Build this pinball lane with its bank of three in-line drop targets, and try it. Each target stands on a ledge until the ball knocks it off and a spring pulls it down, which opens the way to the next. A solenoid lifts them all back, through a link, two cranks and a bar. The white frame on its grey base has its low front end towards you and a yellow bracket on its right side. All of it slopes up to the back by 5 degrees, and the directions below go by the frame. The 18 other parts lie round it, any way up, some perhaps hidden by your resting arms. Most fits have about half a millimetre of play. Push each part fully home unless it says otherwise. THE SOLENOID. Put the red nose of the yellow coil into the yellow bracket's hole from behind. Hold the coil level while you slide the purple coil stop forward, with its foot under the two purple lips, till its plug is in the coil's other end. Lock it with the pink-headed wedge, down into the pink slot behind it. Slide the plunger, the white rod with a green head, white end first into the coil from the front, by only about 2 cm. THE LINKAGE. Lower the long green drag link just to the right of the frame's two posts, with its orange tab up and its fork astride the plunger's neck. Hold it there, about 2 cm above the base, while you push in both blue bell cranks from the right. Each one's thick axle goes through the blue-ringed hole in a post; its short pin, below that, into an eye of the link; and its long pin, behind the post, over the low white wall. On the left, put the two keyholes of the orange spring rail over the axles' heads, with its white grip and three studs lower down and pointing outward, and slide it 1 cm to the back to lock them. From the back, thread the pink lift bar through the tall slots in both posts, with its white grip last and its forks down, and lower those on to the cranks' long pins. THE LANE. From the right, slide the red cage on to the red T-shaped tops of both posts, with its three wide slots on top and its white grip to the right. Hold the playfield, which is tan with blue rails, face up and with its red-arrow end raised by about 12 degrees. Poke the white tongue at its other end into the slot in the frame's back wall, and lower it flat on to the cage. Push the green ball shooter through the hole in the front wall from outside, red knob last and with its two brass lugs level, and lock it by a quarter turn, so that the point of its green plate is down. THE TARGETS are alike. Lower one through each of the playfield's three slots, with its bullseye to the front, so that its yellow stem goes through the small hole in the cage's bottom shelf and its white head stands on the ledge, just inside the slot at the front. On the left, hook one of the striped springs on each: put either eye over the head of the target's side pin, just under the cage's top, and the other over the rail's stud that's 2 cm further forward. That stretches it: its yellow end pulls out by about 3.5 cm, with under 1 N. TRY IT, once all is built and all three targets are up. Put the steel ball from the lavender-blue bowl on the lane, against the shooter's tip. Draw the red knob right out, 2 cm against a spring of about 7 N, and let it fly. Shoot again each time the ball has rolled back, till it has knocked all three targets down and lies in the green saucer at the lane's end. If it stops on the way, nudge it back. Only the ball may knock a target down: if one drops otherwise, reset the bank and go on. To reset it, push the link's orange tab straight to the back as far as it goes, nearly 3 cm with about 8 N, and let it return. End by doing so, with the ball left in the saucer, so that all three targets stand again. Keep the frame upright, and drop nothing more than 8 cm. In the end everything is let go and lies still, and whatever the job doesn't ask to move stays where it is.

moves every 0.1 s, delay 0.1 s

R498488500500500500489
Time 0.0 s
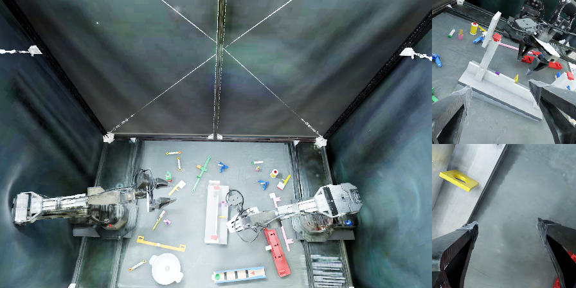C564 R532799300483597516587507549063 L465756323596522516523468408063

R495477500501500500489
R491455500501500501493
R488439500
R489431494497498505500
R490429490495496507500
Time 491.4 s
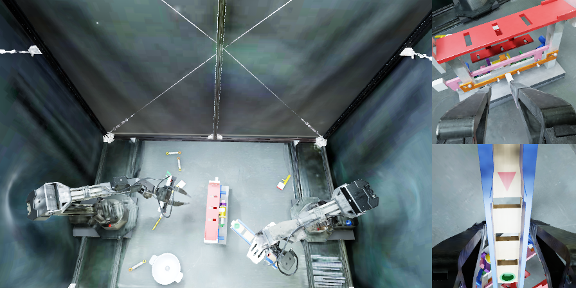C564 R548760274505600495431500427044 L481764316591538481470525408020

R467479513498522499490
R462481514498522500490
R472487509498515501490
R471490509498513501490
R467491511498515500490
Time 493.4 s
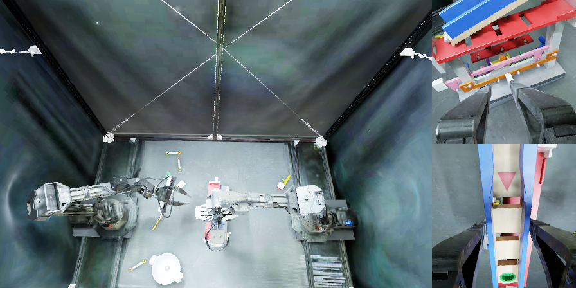C564 R509756296504599488400504496044 L481764316591538481470525408020

R493493504499504502490
R493493503499504502490
R493493504499504503490
R493493505499504503490
R493493505500504503490
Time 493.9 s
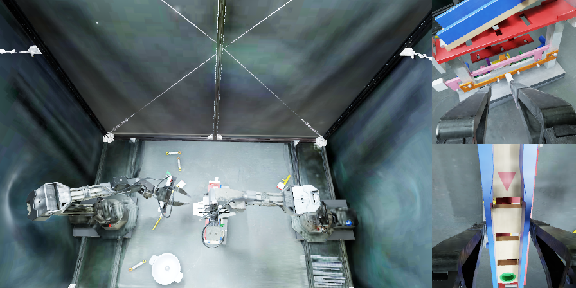C564 R507757298505599488400505501044 L481764316591538481470525408020

R494492503500503503490
R495493501
R497492501
R497492501
R497492501
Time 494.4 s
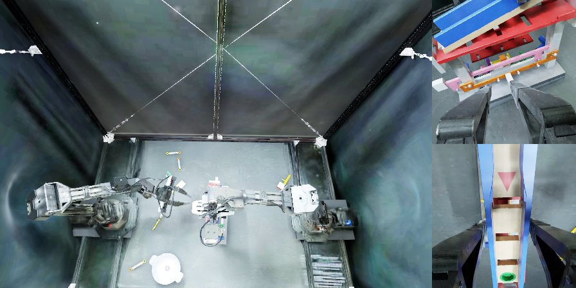C564 R506757299504599488400504503044 L481764316591538481470525408020

R497492501
R497492500
R498493500
R497492501
R498493501
R498492501
R498492501
R498493501
R498492501
R498493500
R498492501
R498492501
R498492500
R498492501
R498492501
R498492501
R498493500
R499493500
R499494499
R499495499
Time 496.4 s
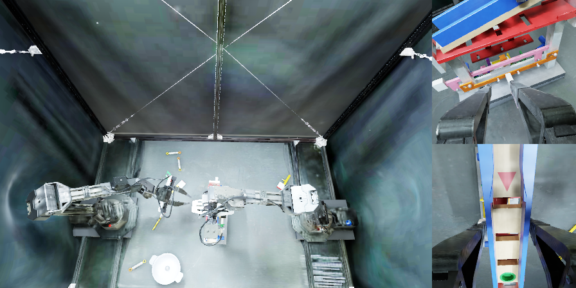C564 R505756299503599488400503504044 L481764316591538481470525408020

R500496499
R500496499
R500496499
R500496499
R500496499
R500496499
R500496499
R500496500
R500496499
R500497499
R500497500
R500497500
R500497499
R500497499
R499498501499500502490
R498499503498500503490
R499500503498500502490
R502500502
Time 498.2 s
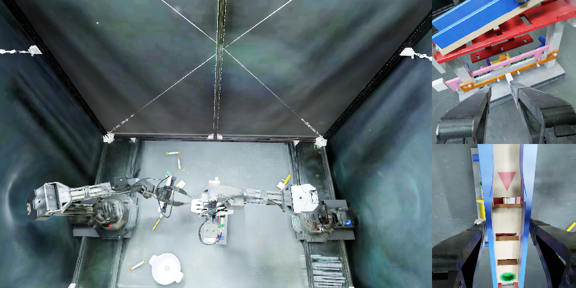C564 R504756300501599486400501505044 L481764316591538481470525408020

R503499500
R503498499
R503499499
R503498499
R503498499
R503498499
R503498499
R503498499
R503498499
R503498499
R503498499
R503498499
R503498499
R502499499
R502499499
